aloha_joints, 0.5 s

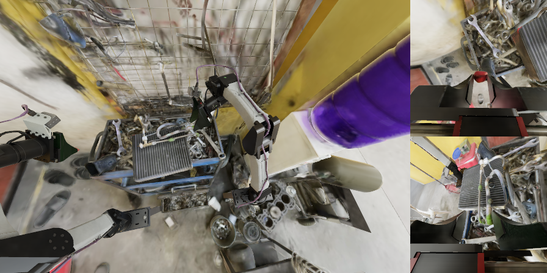R joints 17 130 128 -92 -70 -66, 348 -47 219, -30 89 -34, 88 13 -45, 66. L joints 34 83 83 -64 30 52, 295 436 229, 59 -21 -78, -40 -92 -6, 35. Camera 50 -6 731, 40 -15 -90, -17 -98 8
[0.598, 1.444, 1.443, -1.120, 0.532, 0.905, 0.40, 0.300, 2.274, 2.228, -1.608, -1.224, -1.158, 0.76]

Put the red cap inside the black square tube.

[0.809, 1.414, 1.302, -1.307, 0.658, 1.304, 0.00, 0.299, 2.275, 2.231, -1.636, -1.225, -1.167, 0.77]
